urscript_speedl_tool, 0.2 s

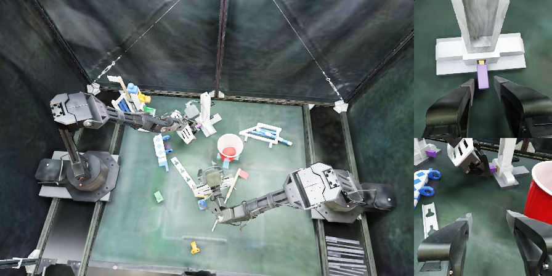R 12 898 295, -26 30 92, 95 -6 29, 42. L -33 963 490, 59 73 34, 51 -1 -86, 24. Camera 984, 1 91 42, 100 -1 0

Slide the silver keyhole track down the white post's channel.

speedl(in_tool([0.036, -0.067, 0.016, 0.24, -0.59, -0.19]), a=5) # right
rq_move(89) # right
speedl(in_tool([0.008, 0.003, -0.056, 0.00, 0.00, 0.00]), a=5) # left
rq_move(149) # left
